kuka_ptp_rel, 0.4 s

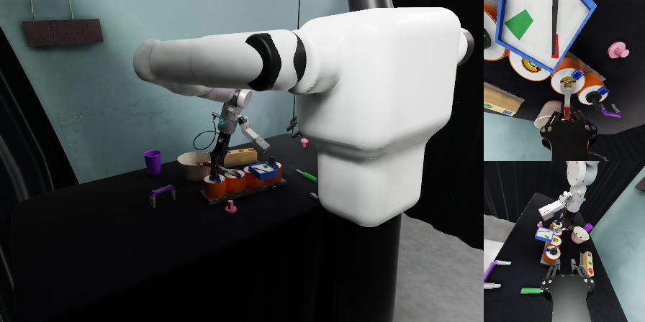R joints 83 67 -112 -83 47 -37 42, 437 -173 173, 17 87 -46, 91 4 42, 29. L joints -92 16 112 -82 15 13 -70, 491 102 81, 26 17 -95, -56 83 0, 14. Camera -438 532 525, 80 -46 -39, -50 -87 -1

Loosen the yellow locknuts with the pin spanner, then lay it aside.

R: GRIP(30.2)
L: PTP_REL {A1 -0.37, A2 -0.19, A3 0.50, A4 0.18, A5 0.47, A6 -2.88, A7 0.97}
L: GRIP(0.0)
